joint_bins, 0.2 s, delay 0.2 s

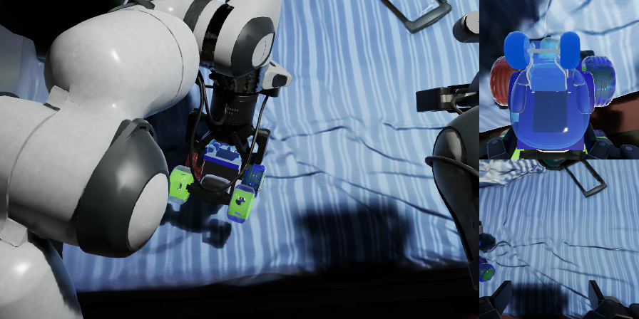R joints -5 -63 -6 -160 1 123 -10, 346 -299 376, 46 4 -89, 1 -100 -3, 90. L joints -13 19 -15 -115 2 101 -8, 380 37 120, -50 21 -84, -39 -92 0, 75. Camera -61 34 1095, 43 -3 -90, -7 -100 0

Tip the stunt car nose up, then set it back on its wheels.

128 128 128 128 128 128 128 255 128 109 127 100 125 166 130 101
